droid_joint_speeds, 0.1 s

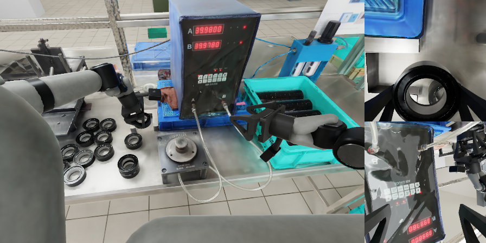R joints -79 69 -112 -116 -106 30 -1, 434 -109 220, 71 64 -29, -64 76 12, 79. L joints -54 47 -58 -86 7 29 -61, 552 212 87, 6 -25 -97, -98 -17 -1, 67. Torso joints 709. Base. Camera 66 62 564, 70 -1 -71, -1 -100 0

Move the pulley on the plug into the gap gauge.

[0.00, 0.00, 0.00, 0.00, 0.00, 0.00, 0.00, 0.11, 0.14, -0.06, 0.00, 0.08, -0.05, -0.05, 0.01, 0.38, 0.000, 0.000, 0.000, 0.00]
